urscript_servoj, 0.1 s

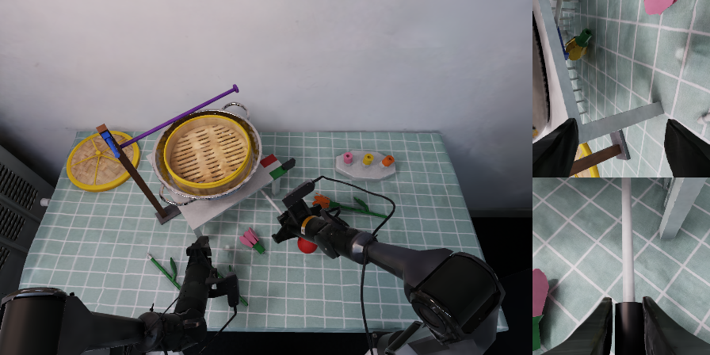R joints 38 96 -40 -2 -2 2, 309 -60 70, 50 39 -77, 61 -79 -1, 18. L joints -81 87 -20 79 56 -59, 208 137 95, 83 2 -56, -56 -3 -83, 59. Camera -17 -15 849, 50 1 -87, 1 -100 0
servoj([0.6639, 1.6726, -0.7010, -0.0395, -0.0357, 0.0343]) # right
rq_move(210) # right
servoj([-1.4054, 1.5190, -0.3524, 1.3866, 0.9788, -1.0365]) # left
rq_move(106) # left

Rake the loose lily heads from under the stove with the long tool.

servoj([0.6669, 1.7608, -0.8209, -0.0030, -0.0241, -0.0032]) # right
rq_move(255) # right
rq_move(103) # left
